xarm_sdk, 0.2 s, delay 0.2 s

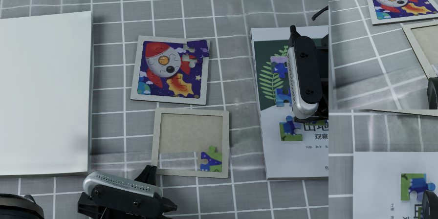R 286 -155 55, 4 39 -92, 100 2 5, 7. L 210 50 14, 88 -23 -42, -26 -97 -1, 0. Camera -25 19 711, 43 2 -90, 1 -100 -2
right.set_servo_cartesian([285.9, -155.3, 55.4, 176.6, -22.9, 92.6])
right.set_gripper_position(56)
left.set_servo_cartesian([210.2, 50.0, 13.8, -178.2, -65.2, -16.5])
left.set_gripper_position(0)

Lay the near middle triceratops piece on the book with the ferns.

right.set_servo_cartesian([280.7, -180.0, 40.7, 177.9, -22.3, 93.6])
right.set_gripper_position(21)
left.set_servo_cartesian([210.0, 50.0, 13.7, -178.2, -65.2, -16.5])
